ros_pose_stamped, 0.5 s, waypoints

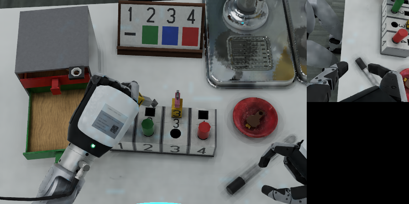R 218 -186 130, 2 69 -72, 99 6 9, 33, tips 11 108 170, 8 162 177, -1 112 105, -22 117 102, -41 128 102. L 365 84 179, 74 -8 -67, 49 -62 61, 10, tips 13 119 159, 19 150 172, 17 111 102, 38 117 97, 57 126 94. Camera -18 -4 843, 48 3 -88, 2 -100 -3
right_pose: {position: {x: 0.2183, y: -0.1861, z: 0.1301}, orientation: {x: -0.623, y: -0.687, z: -0.286, w: 0.242}}
right_gripper: {position: 0.0334}
right_thumb: {thumb_x: 0.0114, thumb_y: 0.1082, thumb_z: 0.1696}
right_index: {index_x: 0.0076, index_y: 0.1625, index_z: 0.1770}
right_middle: {middle_x: -0.0012, middle_y: 0.1121, middle_z: 0.1045}
right_ring: {ring_x: -0.0219, ring_y: 0.1170, ring_z: 0.1019}
right_little: {little_x: -0.0411, little_y: 0.1276, little_z: 0.1022}
left_pose: {position: {x: 0.3654, y: 0.0842, z: 0.1787}, orientation: {x: 0.829, y: 0.385, z: 0.347, w: 0.209}}
left_gripper: {position: 0.0096}
left_thumb: {thumb_x: 0.0132, thumb_y: 0.1191, thumb_z: 0.1590}
left_index: {index_x: 0.0195, index_y: 0.1502, index_z: 0.1721}
left_middle: {middle_x: 0.0170, middle_y: 0.1115, middle_z: 0.1017}
left_ring: {ring_x: 0.0378, ring_y: 0.1172, ring_z: 0.0968}
left_little: {little_x: 0.0570, little_y: 0.1256, little_z: 0.0935}

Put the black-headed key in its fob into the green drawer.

right_pose: {position: {x: 0.2184, y: -0.1861, z: 0.1303}, orientation: {x: -0.623, y: -0.687, z: -0.286, w: 0.242}}
right_gripper: {position: 0.0372}
right_thumb: {thumb_x: 0.0114, thumb_y: 0.1088, thumb_z: 0.1694}
right_ring: {ring_x: -0.0219, ring_y: 0.1170, ring_z: 0.1017}
right_little: {little_x: -0.0411, little_y: 0.1276, little_z: 0.1021}
left_pose: {position: {x: 0.3505, y: 0.1353, z: 0.1772}, orientation: {x: 0.703, y: 0.622, z: 0.198, w: 0.283}}
left_gripper: {position: 0.0000}
left_thumb: {thumb_x: 0.0132, thumb_y: 0.1190, thumb_z: 0.1591}
